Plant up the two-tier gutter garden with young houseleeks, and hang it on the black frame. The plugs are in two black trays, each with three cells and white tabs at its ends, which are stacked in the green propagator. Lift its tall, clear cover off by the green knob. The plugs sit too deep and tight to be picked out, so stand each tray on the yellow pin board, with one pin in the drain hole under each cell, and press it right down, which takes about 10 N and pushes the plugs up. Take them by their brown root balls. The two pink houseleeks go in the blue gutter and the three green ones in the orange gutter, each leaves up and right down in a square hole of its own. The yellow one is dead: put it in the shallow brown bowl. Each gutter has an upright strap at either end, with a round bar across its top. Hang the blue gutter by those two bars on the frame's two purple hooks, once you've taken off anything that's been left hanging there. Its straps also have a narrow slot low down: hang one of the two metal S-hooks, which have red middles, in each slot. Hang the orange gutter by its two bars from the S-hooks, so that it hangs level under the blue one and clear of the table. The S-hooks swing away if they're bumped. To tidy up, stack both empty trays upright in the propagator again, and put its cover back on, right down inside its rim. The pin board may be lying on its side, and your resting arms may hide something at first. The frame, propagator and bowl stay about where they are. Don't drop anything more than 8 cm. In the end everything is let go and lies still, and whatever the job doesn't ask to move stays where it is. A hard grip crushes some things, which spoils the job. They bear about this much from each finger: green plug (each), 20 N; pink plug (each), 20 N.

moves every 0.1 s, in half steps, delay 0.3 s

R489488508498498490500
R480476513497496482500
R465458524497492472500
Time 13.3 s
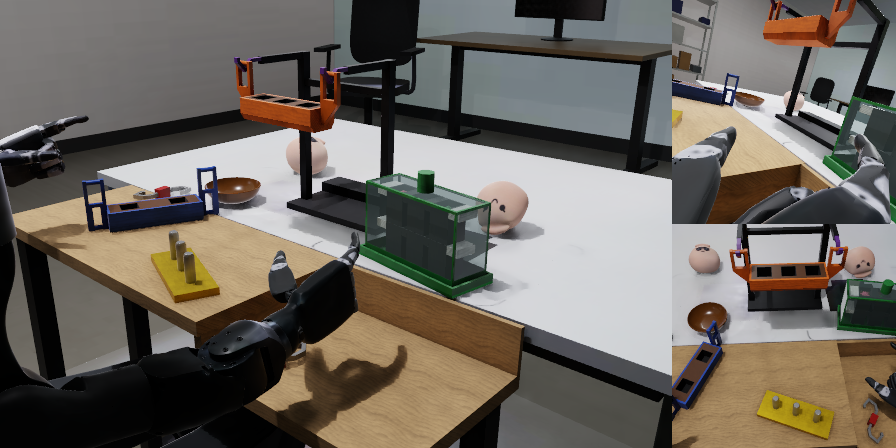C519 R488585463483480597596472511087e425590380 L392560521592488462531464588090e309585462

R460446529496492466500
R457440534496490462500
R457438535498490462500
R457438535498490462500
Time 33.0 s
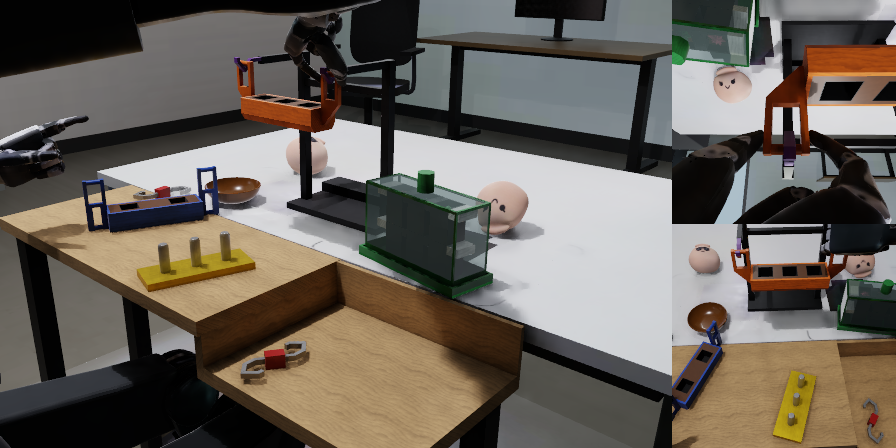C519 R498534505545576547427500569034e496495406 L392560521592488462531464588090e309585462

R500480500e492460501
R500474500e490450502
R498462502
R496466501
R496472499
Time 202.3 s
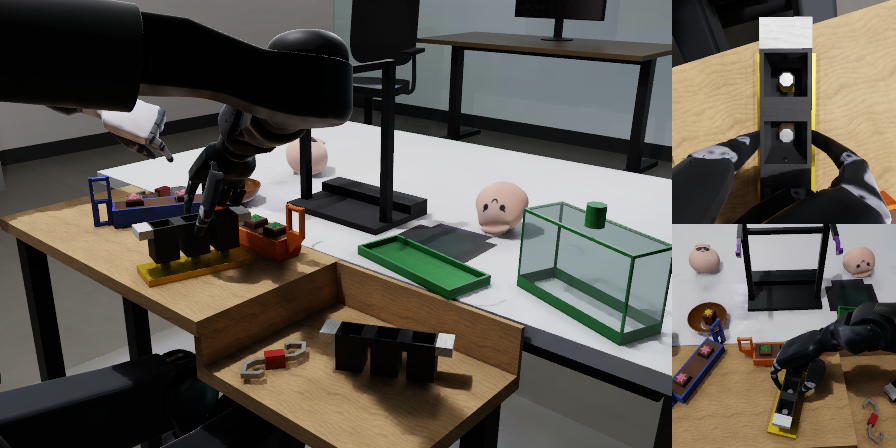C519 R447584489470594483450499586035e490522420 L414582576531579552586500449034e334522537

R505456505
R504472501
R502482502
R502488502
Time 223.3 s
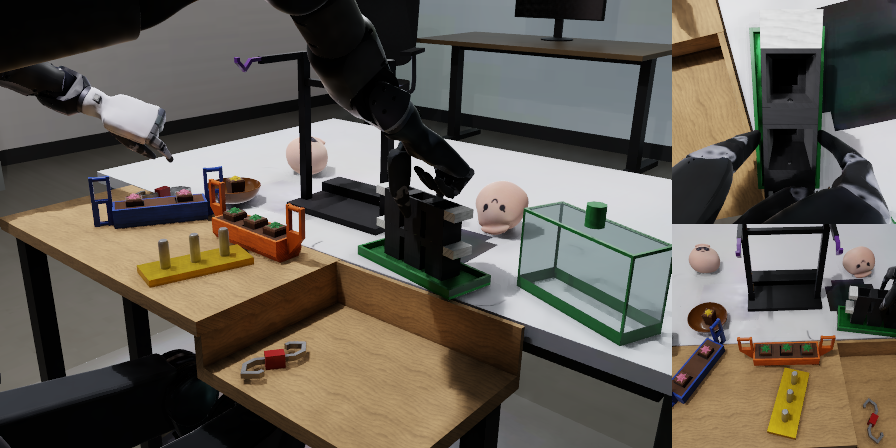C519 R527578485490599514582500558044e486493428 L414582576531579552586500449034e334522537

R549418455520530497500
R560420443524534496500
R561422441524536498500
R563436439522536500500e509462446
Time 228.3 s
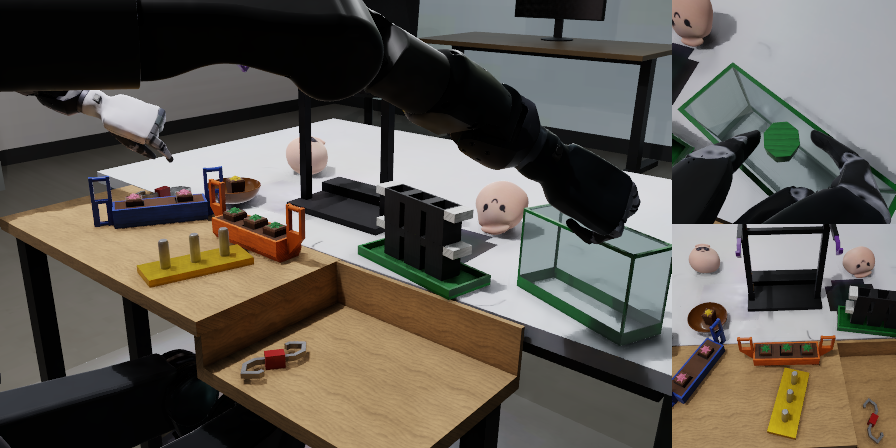C519 R577571454532570563590497457038e495512411 L414582576531579552586500449034e334522537

R500500500500500500483
R502500498500500500482
R500500500500500500482
R500482500
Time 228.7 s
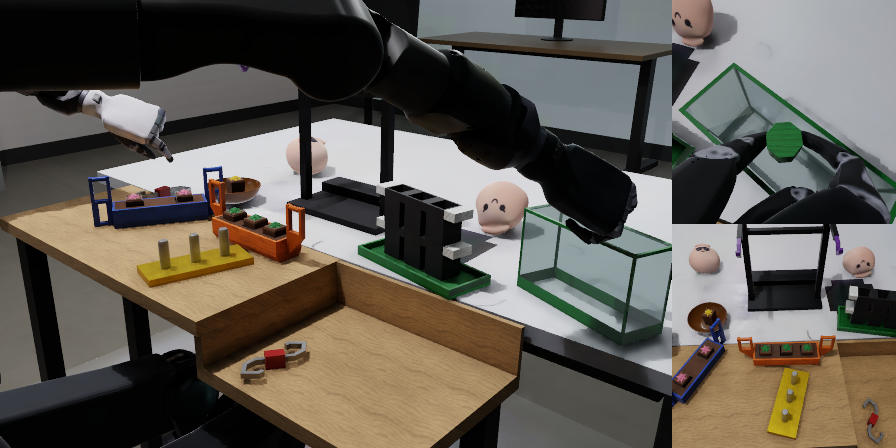C519 R577571455532570564590497457023e495511411 L414582576531579552586500449034e334522537

R500462500
R500436500
R506408499
R505386507503502495490
R498378514505502493490
R476384536505500495490
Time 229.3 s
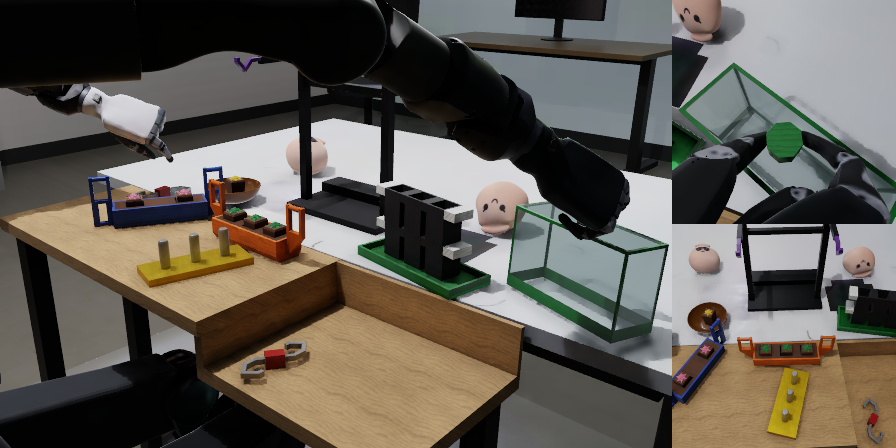C519 R574569454529573562591500458023e495506410 L414582576531579552586500449034e334522537

R457390548506498497490e481406505
R441398562506496497490e474408512
R433394574507494493490
R435410574507494493490
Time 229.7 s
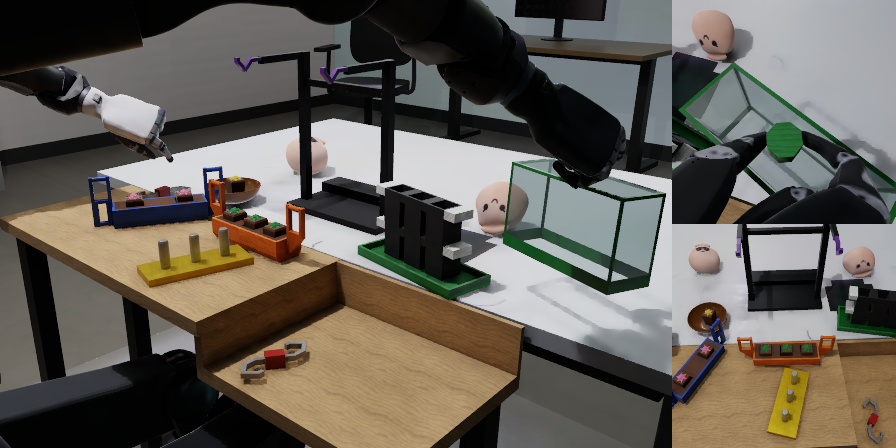C519 R570554457529574561590500457023e495493408 L414582576531579552586500449034e334522537

R440428565507494495490
R444444556505494495490
R442456552505494495490
R437464551505492495490e473458523
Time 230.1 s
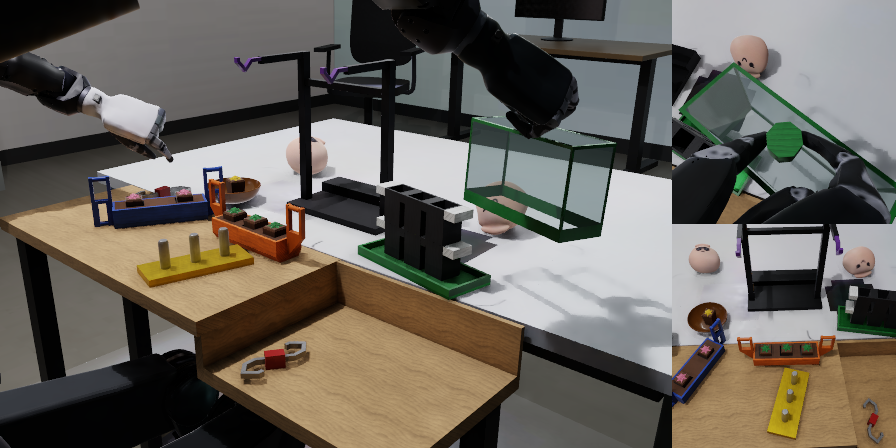C519 R558542466529573562591500458023e491480410 L414582576531579552586500449034e334522537

R437470549505490495490e472460525
R433472550503488493490
R433476548503486493490
R438484543503486495490
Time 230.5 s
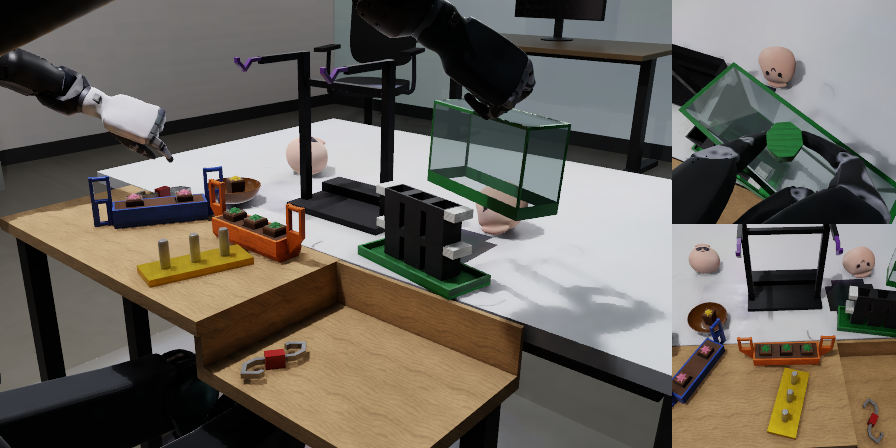C519 R547538474527572564592501461023e487474413 L414582576531579552586500449034e334522537

R460486529504492497490
R469488523504494497490
R473490523504494497490
R475494522504494497490e485488517
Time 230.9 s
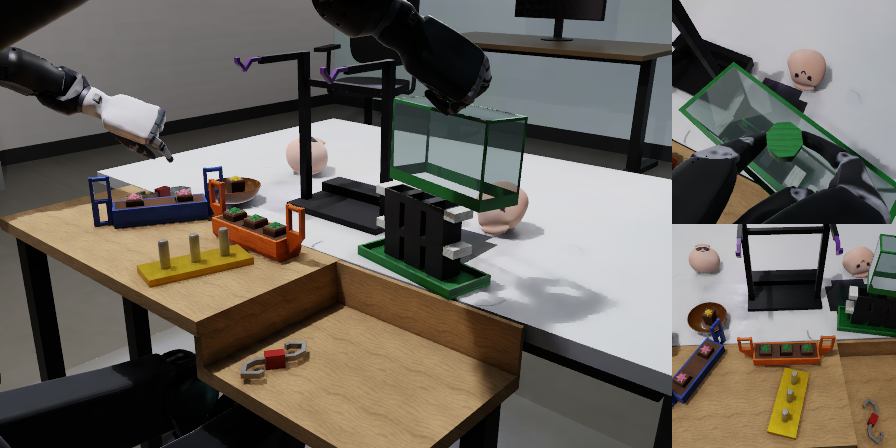C519 R535538480523572565595499468023e484470416 L414582576531579552586500449034e334522537

R479492522504496497490e485488517
R479488522503494495490
R485486519503496495490
R490490516
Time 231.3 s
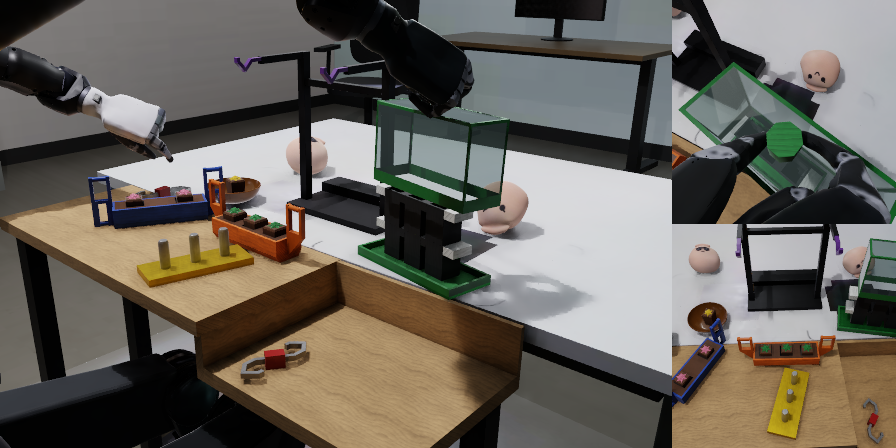C519 R531540482521572566596499471023e483470418 L414582576531579552586500449034e334522537

R495490517
R493494517
R492498515504498497490
R498498511
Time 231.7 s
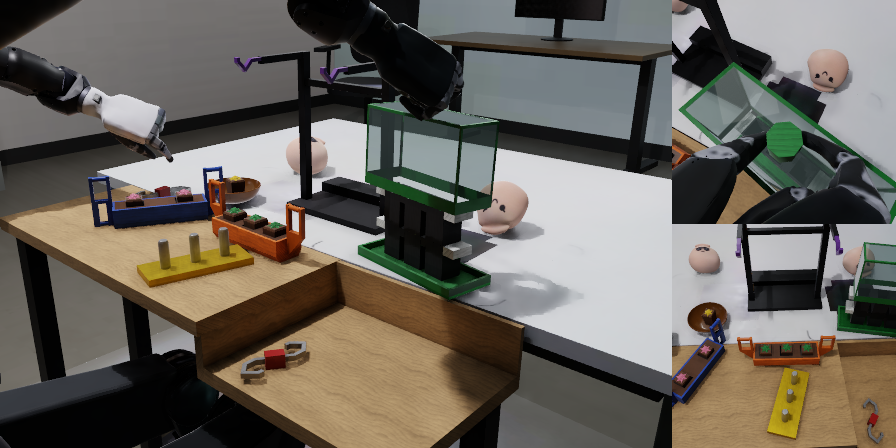C519 R528540484520572566596499473023e482469420 L414582576531579552586500449034e334522537

R499494508
R501490508
R503490508
R503488506
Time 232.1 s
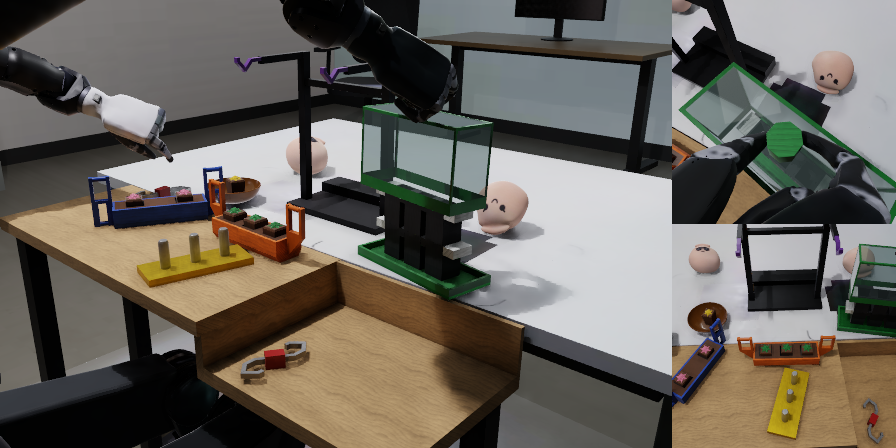C519 R527541485519572567596499473023e481470421 L414582576531579552586500449034e334522537

R503488506
R503490506
R503492504
R501494504
R500494502
R500496502
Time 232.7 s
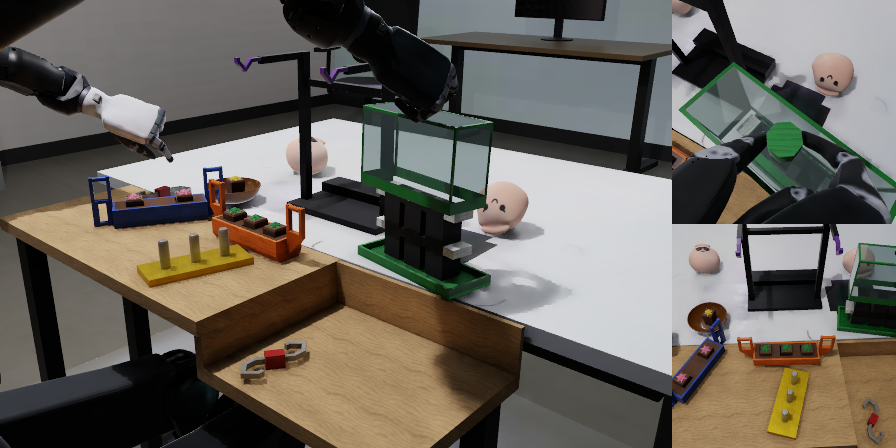C519 R527541486520571567596499473023e481470421 L414582576531579552586500449034e334522537

hold
hold
hold
R500506502
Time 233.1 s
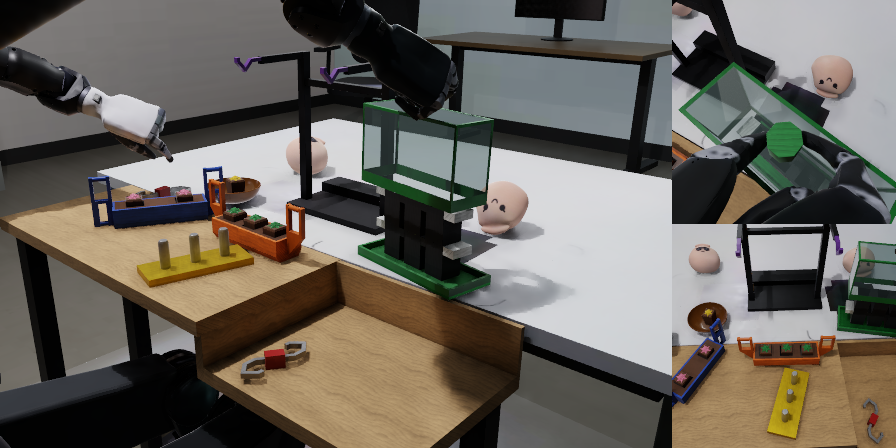C519 R527540486520571568596498474023e481470421 L414582576531579552586500449034e334522537

R502514502
R503528504
R502542502
R500554502
R500560500
R499568496
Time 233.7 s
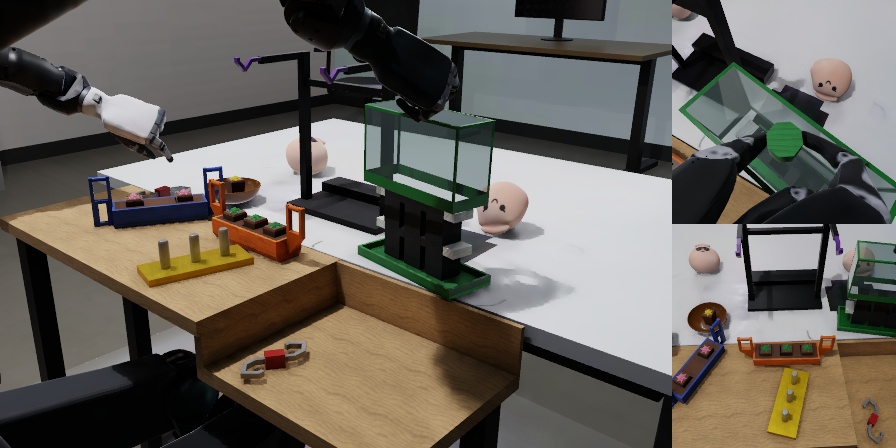C519 R527542487521570568596498474023e482472422 L414582576531579552586500449034e334522537

R499570494498502500490
R499556492
R499550492
R499544494
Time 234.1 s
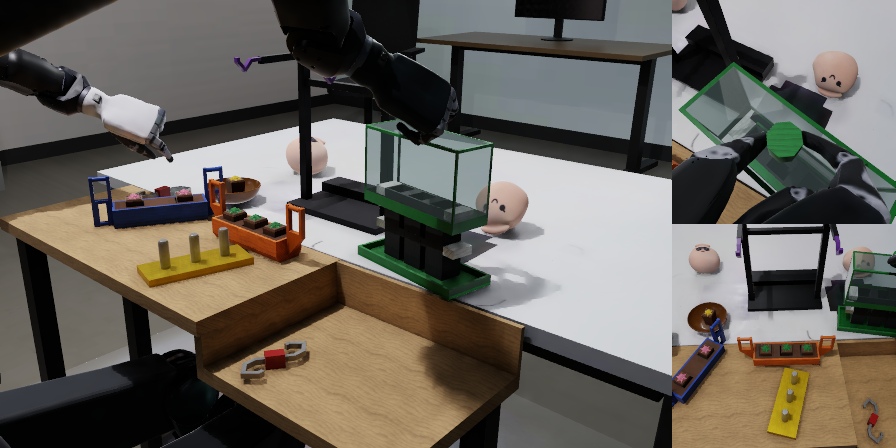C519 R528550488521569569596497473023e483477424 L414582576531579552586500449034e334522537

R501542494
R499538494
R499528494
R499524496
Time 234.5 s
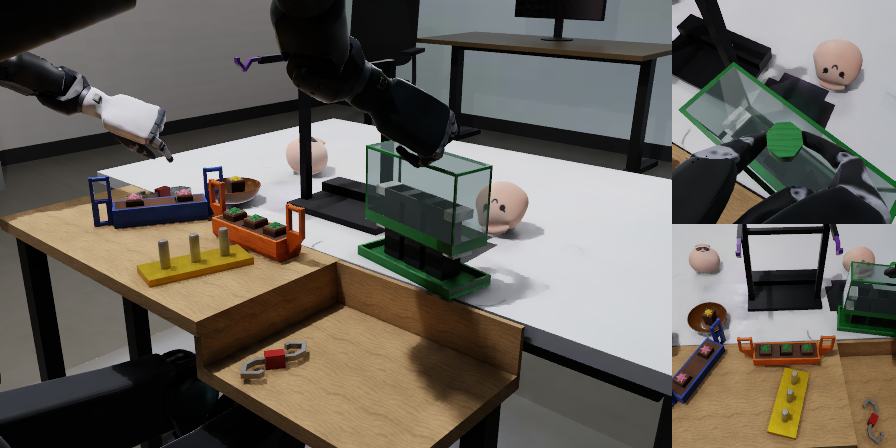C519 R528557488521569569596497473023e484482426 L414582576531579552586500449034e334522537

R499524496
R499526496
R499526494
R501524494
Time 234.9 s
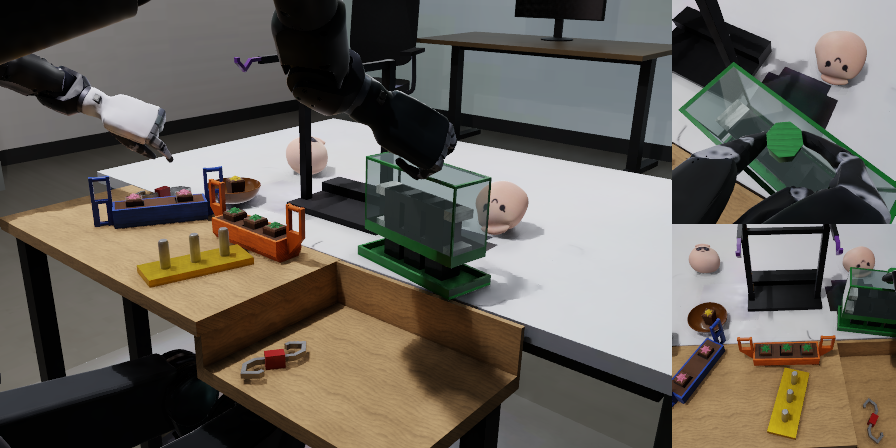C519 R528561488521570569596497473023e484485427 L414582576531579552586500449034e334522537

R501518494
R499512494
R499510496
R499508496
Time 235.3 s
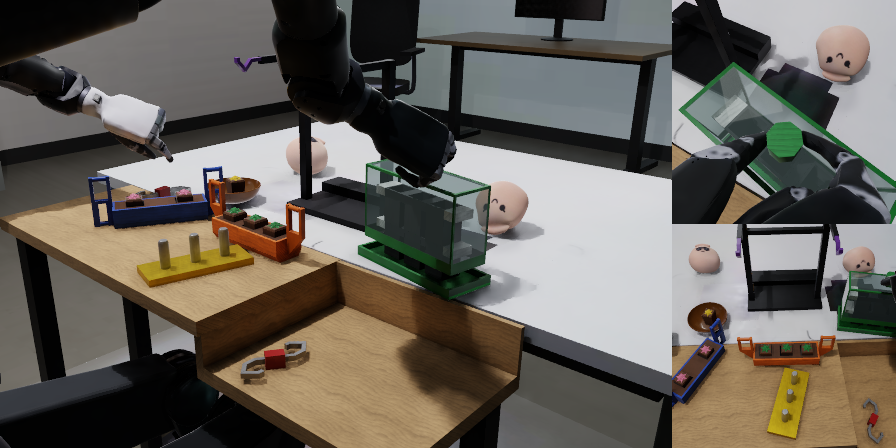C519 R528563488521570568596497473023e485487428 L414582576531579552586500449034e334522537

R499508496
R499508496
R499508496
R500504498
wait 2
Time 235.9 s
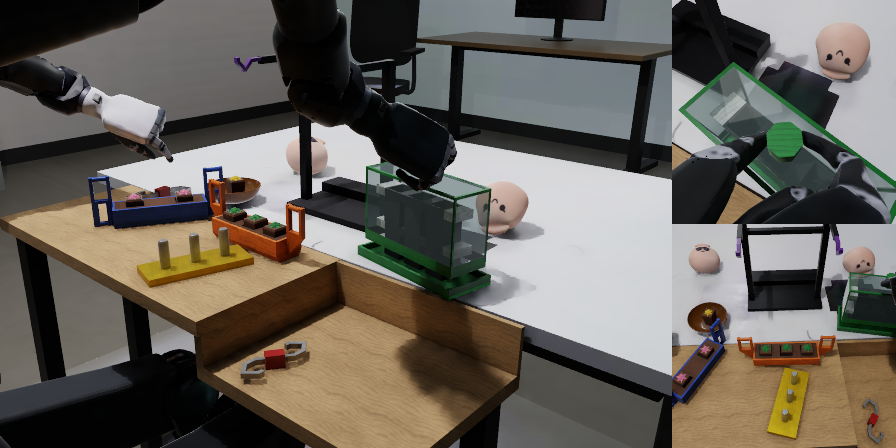C519 R528564487521570568596497473023e485488428 L414582576531579552586500449034e334522537

hold
R498504500
R498508500
R498512500
R498514498
R500516498
R500518498
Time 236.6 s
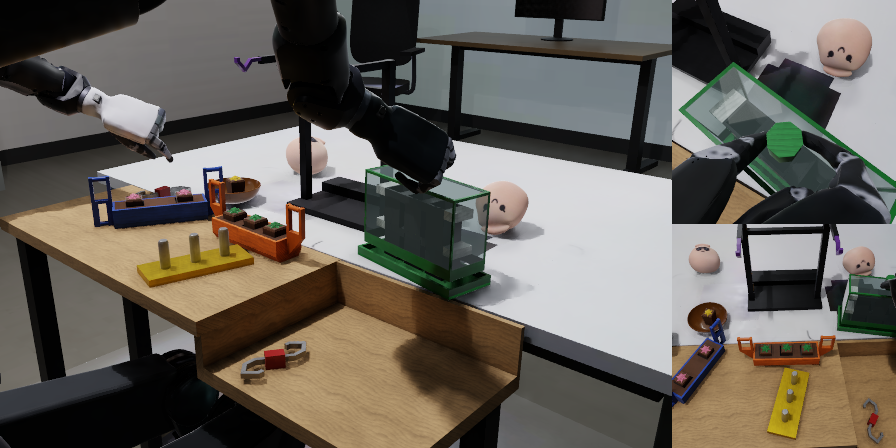C519 R528565487521570568596497473023e485488428 L414582576531579552586500449034e334522537

R500516498
R500512500
R502512500
R502508500
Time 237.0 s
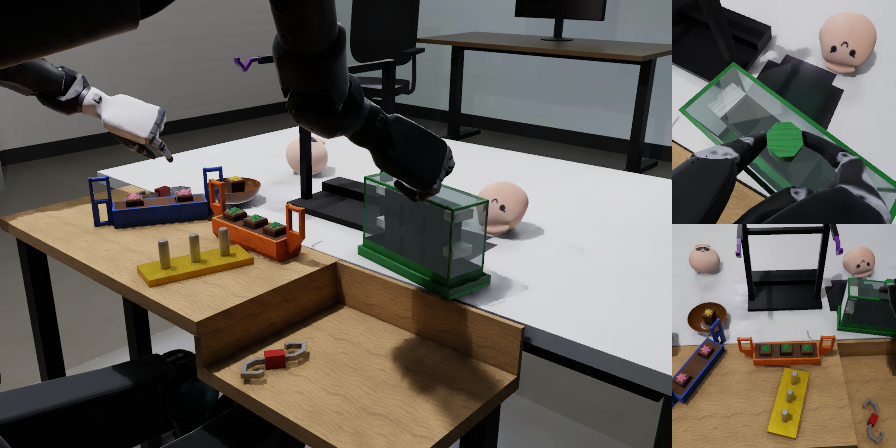C519 R527568487521570568596498473023e485490428 L414582576531579552586500449034e334522537

R502506498
R500504498
R500504498
hold
